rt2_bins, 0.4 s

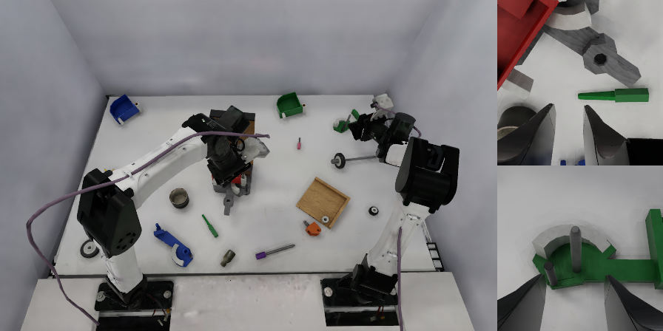R 548 -396 72, 90 36 -25, 37 -93 0, 39. L 282 63 140, 13 -23 -97, -88 -47 -1, 20. Camera -109 9 852, 53 -2 -85, -2 -100 1

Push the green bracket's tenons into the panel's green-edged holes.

0 142 134 124 128 130 129 151 128 128 128 128 128 128 200
